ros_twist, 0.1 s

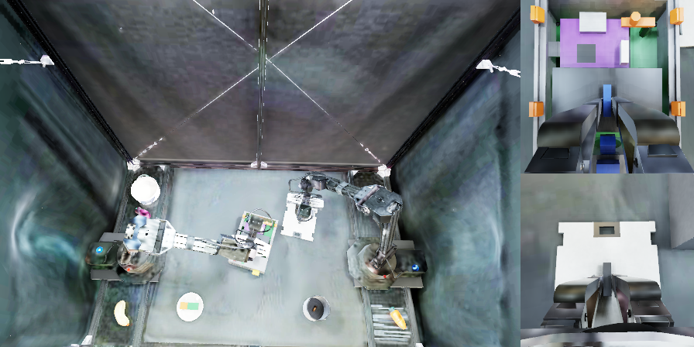R 182 -184 25, -47 9 -88, 21 98 -1, 10. L 65 16 62, 43 -13 -89, -26 -97 2, 7. Camera -227 6 1251, 45 -1 -89, 2 -100 2

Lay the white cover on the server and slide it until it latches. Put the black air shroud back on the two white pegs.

right_twist: {linear: {x: 0.000, y: 0.000, z: 0.000}, angular: {x: 0.00, y: 0.00, z: 0.00}}
right_gripper: {position: 0.000}
left_twist: {linear: {x: 0.002, y: -0.002, z: -0.027}, angular: {x: 0.04, y: 0.00, z: 0.00}}
left_gripper: {position: 0.000}
